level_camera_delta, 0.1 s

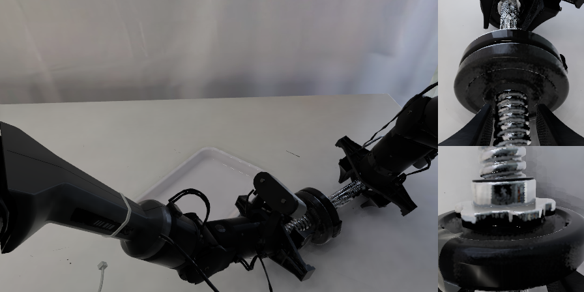R 257 428 405, -6 94 34, 51 32 -80, 54. L 120 419 312, 76 45 46, 51 0 -86, 37. Camera 462, -2 61 79, 100 4 0

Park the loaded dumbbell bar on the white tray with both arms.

R500500500500500500498 L500500500500500500495
